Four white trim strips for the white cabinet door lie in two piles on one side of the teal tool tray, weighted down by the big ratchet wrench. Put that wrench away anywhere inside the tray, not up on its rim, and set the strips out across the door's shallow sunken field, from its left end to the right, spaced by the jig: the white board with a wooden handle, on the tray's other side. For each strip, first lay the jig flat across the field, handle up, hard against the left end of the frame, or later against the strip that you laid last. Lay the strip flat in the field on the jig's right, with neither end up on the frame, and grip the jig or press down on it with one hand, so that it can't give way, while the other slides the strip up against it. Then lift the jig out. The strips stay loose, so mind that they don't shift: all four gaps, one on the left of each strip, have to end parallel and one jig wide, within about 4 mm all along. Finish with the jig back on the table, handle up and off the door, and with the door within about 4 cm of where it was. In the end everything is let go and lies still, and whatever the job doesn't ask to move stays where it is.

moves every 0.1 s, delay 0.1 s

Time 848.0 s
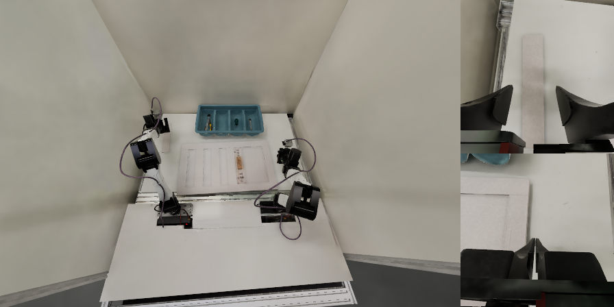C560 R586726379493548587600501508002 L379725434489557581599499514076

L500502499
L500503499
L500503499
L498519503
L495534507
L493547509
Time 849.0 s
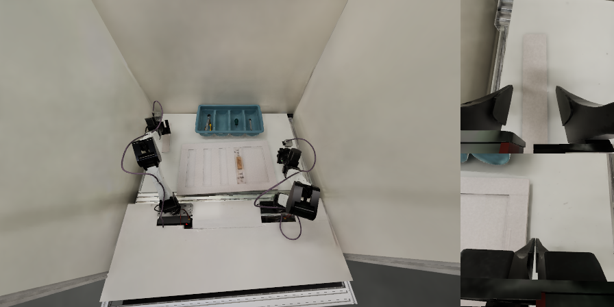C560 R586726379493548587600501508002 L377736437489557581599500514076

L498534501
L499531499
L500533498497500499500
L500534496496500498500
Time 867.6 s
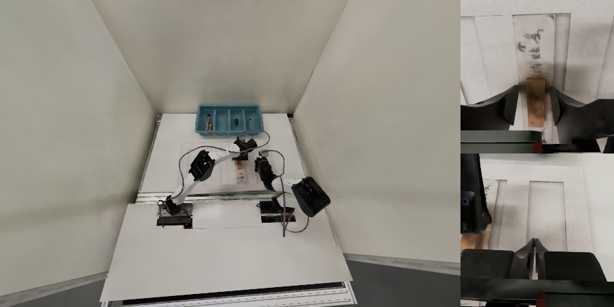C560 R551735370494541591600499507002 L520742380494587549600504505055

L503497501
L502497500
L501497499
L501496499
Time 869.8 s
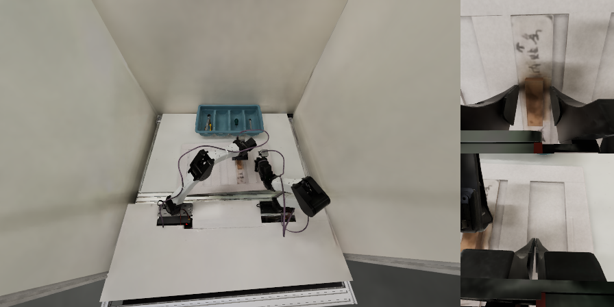C560 R551735370494542591600499507002 L520741380496587549600502505055

R499511504 L501499501501500499486
R498515507 L501499501501500499490
R497513508 L501499502
R496508509504500502500
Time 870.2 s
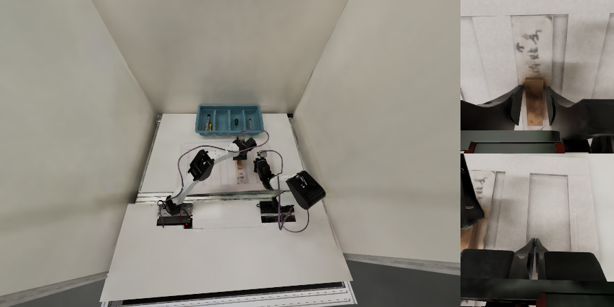C560 R551741371494545589600497508002 L520741380496587549600501505041

R497503509504501503500 L501502501
R499499507505501503500 L501503501500500500460
R500499504503501502500 L501503500500500500460
R501500502 L500503500500500501473
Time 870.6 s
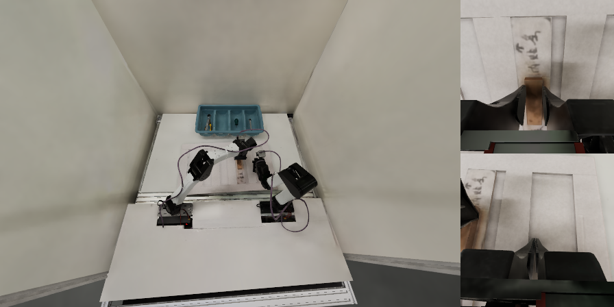C560 R549742373493543590600499508002 L520740380496587549600501505029

R502500501 L500503500500500501472
R503500500 L500503501500500501472
R503500500 L500504501
R503500500 L500504501
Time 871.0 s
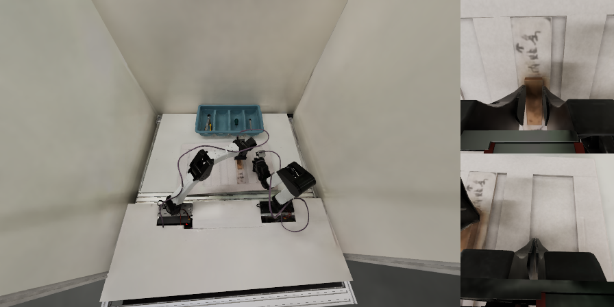C560 R549742374493542591600499508002 L520740380496587549600501505029

R503500499 L500504500
R503500499 L500504501
R503501499 L500504501
R503501499 L499504501
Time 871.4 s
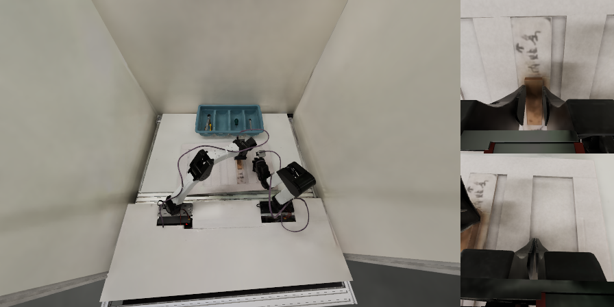C560 R549742374493541591600499508002 L520740380496587549600501505029

R502501498 L500504501
R502502498 L500503501
R501502498 L500503501
R501502498 L500503501
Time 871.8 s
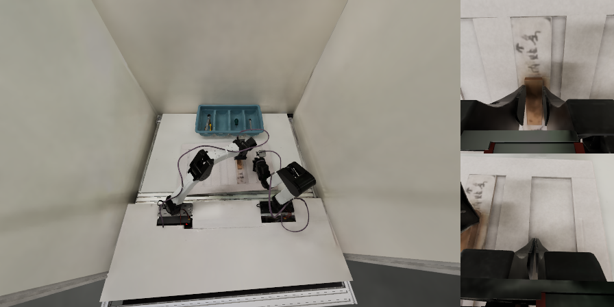C560 R550742374494541591600499507002 L521740380497587549600501505029

R501502498 L499503500
R501501498 L499503500
L498503500
L499503499
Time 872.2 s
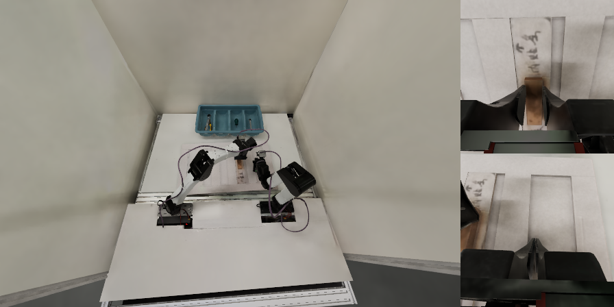C560 R550742373494542591600499507002 L521740381497587550600501505029

L499503499
L499503499
L498503500
L498503500
L499503500
L499503499
L499503499
L498503500
L498503500
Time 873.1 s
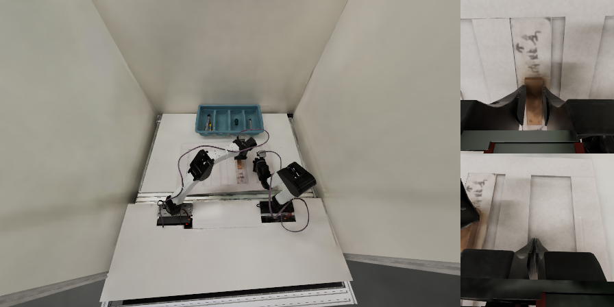C560 R550742373494541591600499507002 L521740381497587550600501505029

L498503500
L499503499
L499503499
R500501500500500500540 L499502499
R500501500500500500540 L499502500
R500501500500500500540 L499502500
R499501500500500500517 L499502500
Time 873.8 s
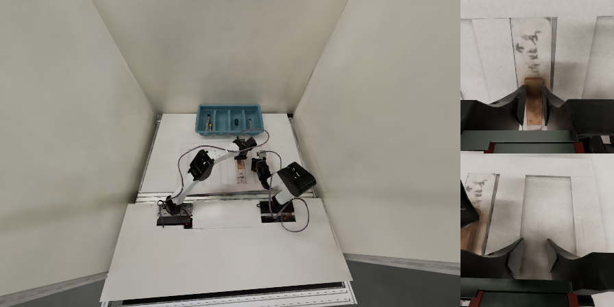C560 R550742373494541591600499507044 L521740381497587550600501505029

R499501500500500500512 L499502499
L499502499
L499502499
L499502500
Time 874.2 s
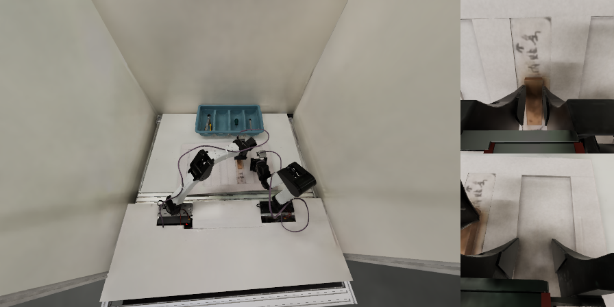C560 R550742373494541591600499507055 L521740381497587550600501505029

L499502500
L499502500
L499502499
L499502499
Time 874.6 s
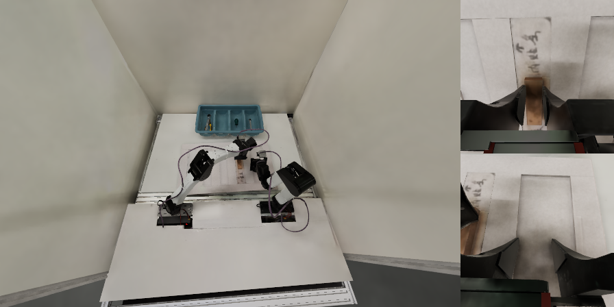C560 R550742374494541591600499507055 L521740381497587550600501505029

L499502499
L499502500
L499502500
L499502500
L499502499
R503492504504502500500 L501488501502500498490
R505485508508505500500 L503473502504500495490
R513475508509506500500 L504460504505500493490
R522467507510506500500 L505447505507500491490
R538459501508505499500 L506439505508500489490
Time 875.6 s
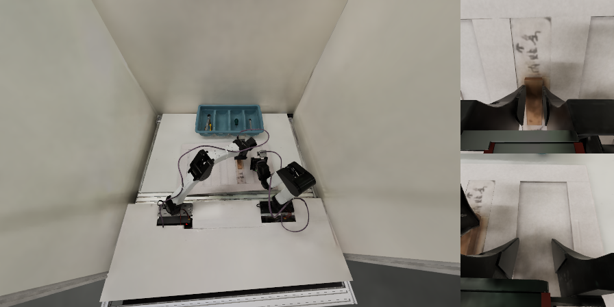C560 R552735376497534594600502503055 L521740381496587550600501505029

R551456495505503498500 L508431505509500488490
R560463488499500496500 L488421504507500494490
R561475482493497495500 L467414503504499502490
R549493480488493494500 L441425500502500502490
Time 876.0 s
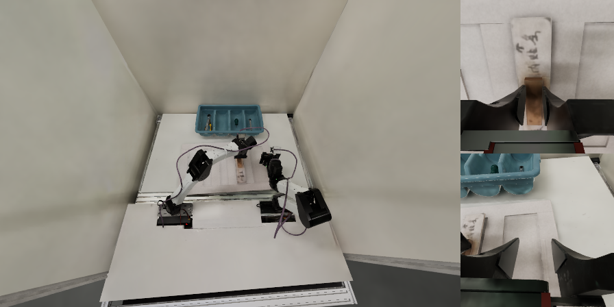C560 R572717376507520598600504492055 L519734381496586552600502505029

R536499483486490495500 L420438500
R517499489488488497500 L404453497501501498490
R507496492492488498500 L408460500503502494490
R499493496496489499500 L423466504504504490490
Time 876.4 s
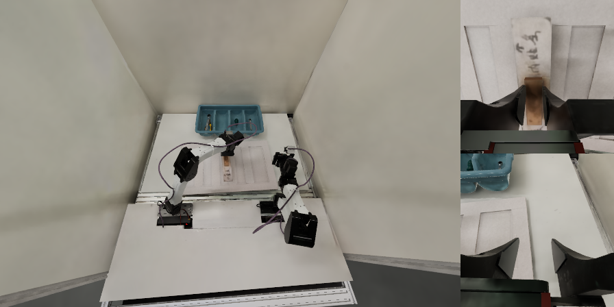C560 R585717371505531595600502494055 L485725380485586548599511510029

R498491498498491498500 L430474502504506489490
R498490500500494498500 L432478501504507489490
R498488502501495498500 L432479502504508489490
R499487503502497498500 L431478502505508489490
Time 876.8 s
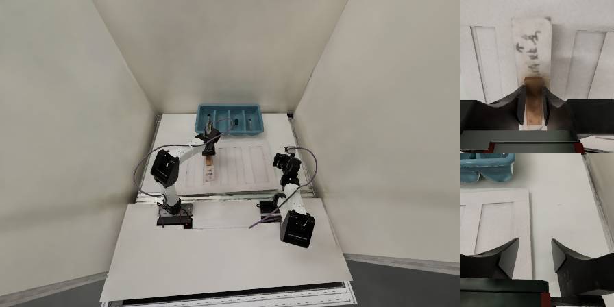C560 R584718370501534594600502498055 L460726378486588546599510512029

R500487503502497498500 L432478503505509490490
R501486503503498497500 L432480502506510491490
R501486503503498497500 L432482502506511491490
R501488503502499498500 L433487505506512492490
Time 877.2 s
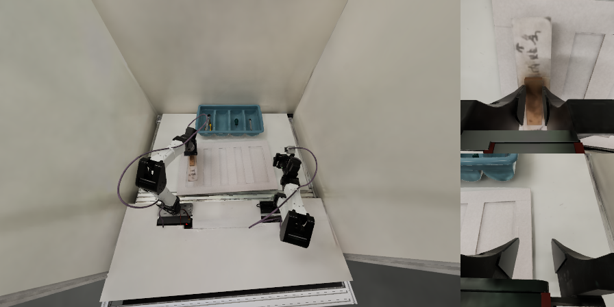C560 R584717371499533594600501500055 L429726377488589543599507514029

R501492502 L434490509506512493490
R501497501 L439498518507512493490
L443506525508513494490
R500502499 L455517530507513494490
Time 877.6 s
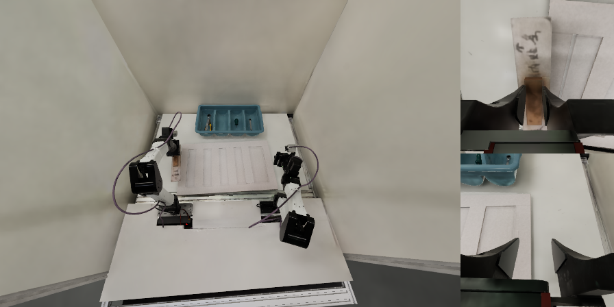C560 R584715371499532595600500501055 L407729378489590542599505515029

L465520535508512495490
L482511535512511496490
L492502536515510496490
L499495531515508497490
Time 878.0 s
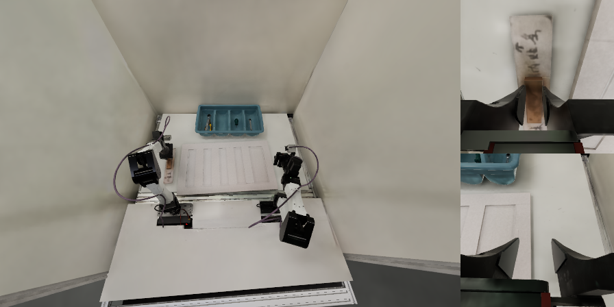C560 R584715371499532595600501501055 L396742381493592539599503510029

L503497523512507496490
L505497517510506496490
L507498511508505496490
L507498511507505496490
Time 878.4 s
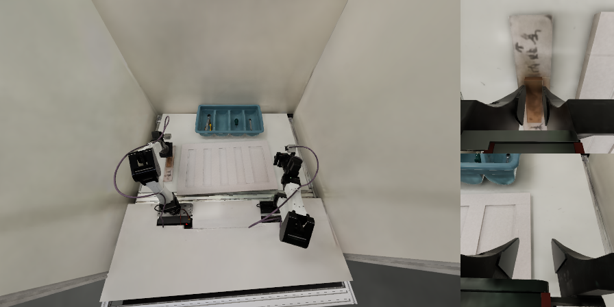C560 R584715371499532595600501501055 L395743385494590544600503508029

L507499509506505496490
L507499508506504496490
L508499507505504496490
L508499507505504496490
L508499507505504496490
L508499507505504496490
L508499507505504496490
L508499507505504496490
L508499507505504496490
L508499507505504496490
L508499507505504496490
L504495505504502498490
L499490503502500500490
L500490503502500500528
L501490504503500499528
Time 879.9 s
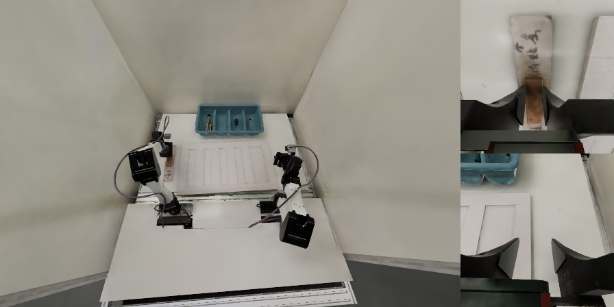C560 R584715371499532595600501501055 L395743385493589545600503508029

L501490504503500499527
L504489505504501498500
L505487506504501497500
L506487506504502497500
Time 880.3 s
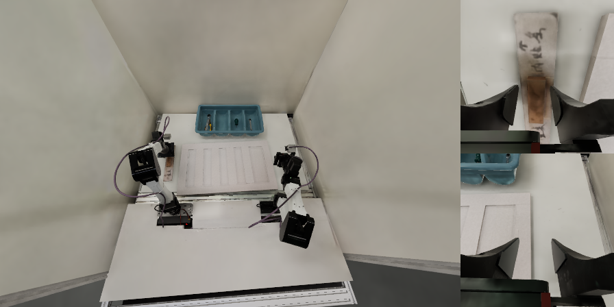C560 R584715371499532595600501501055 L394744385491590543599506509056

L506488506504502497500
L505488506504502497500
L504488506504501497500
L502470509509501500500
L499452512514500503500
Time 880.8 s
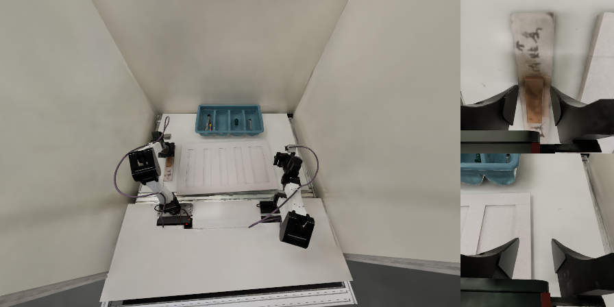C560 R584715371499532595600501501055 L395743385494589544600503508056

L497438511518500505500
L496434508518500505500
L499441484512500503500
L500449461506500502500
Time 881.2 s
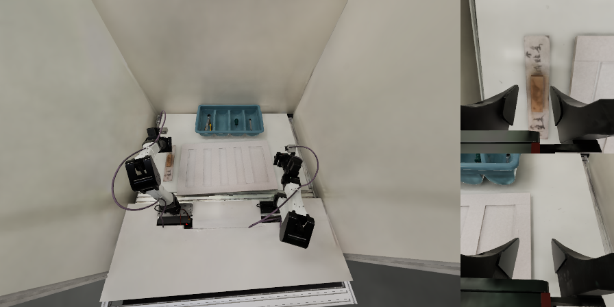C560 R584715371499532595600501501055 L395722388489579561599507508056

L500468460
L500488467
L502512480493501499500
L502526487491501498500
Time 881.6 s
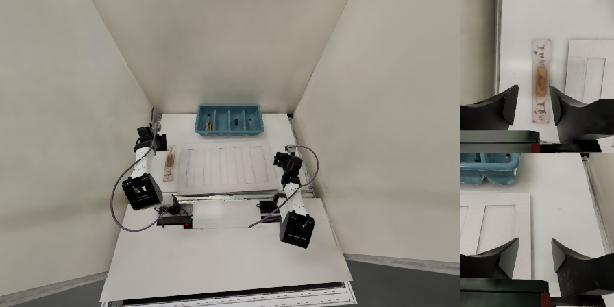C560 R584715371499532595600501501055 L395708380487573567599508510056

L500525490492501498500
L499522493493501499500
L499520495494501499500
L499520496495501500500
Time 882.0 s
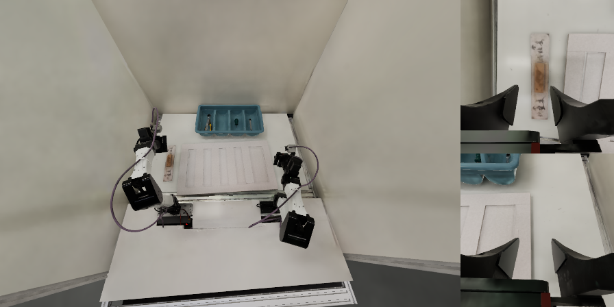C560 R584715371499532595600501501055 L395709378488575565599507510056

L499518496495501500500
L498512497
L497502501
L498498502
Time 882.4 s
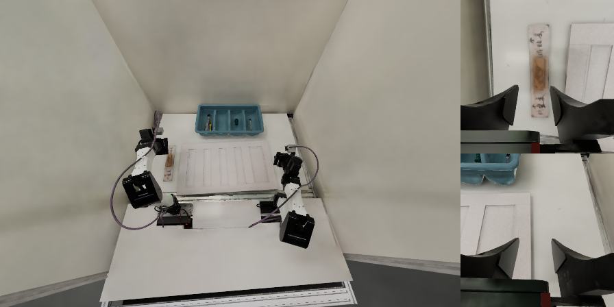C560 R584715371499532595600501501055 L395714377489579561599507509056

L499498502
L500498502
L500498502
L500498502
L500498502
L500498502
hold
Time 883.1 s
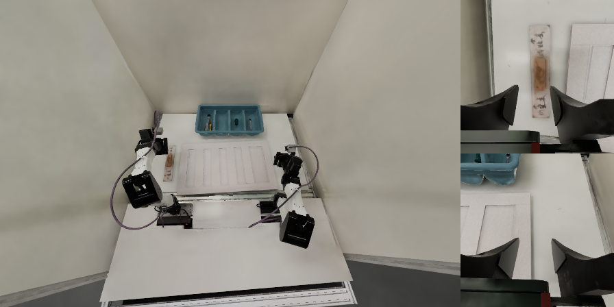C560 R584715371499532595600501501055 L395714377489578561599507508056

hold
hold
hold
hold
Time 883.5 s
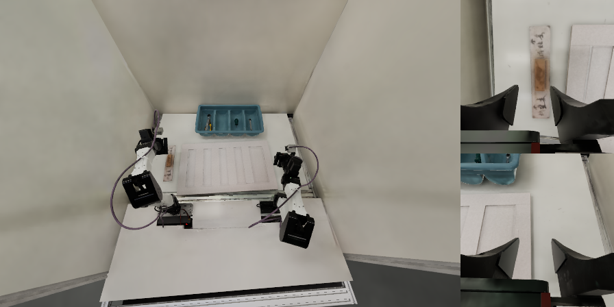C560 R584715371499532595600501501055 L395714377489578562599507508056

hold
hold
hold
hold
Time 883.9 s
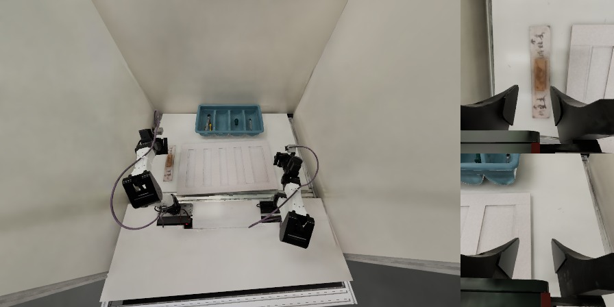C560 R584715371499532595600501501055 L395714377489578562599507508056

hold
hold
hold
hold
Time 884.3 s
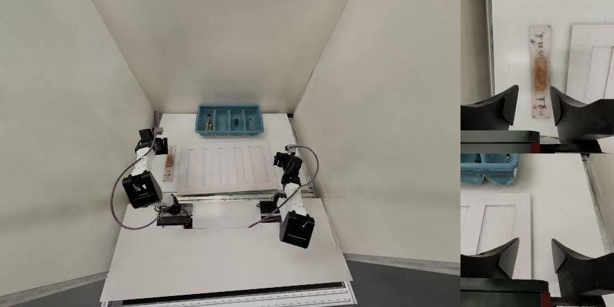C560 R584715371499532595600501501055 L395714377489578562599507508056

done
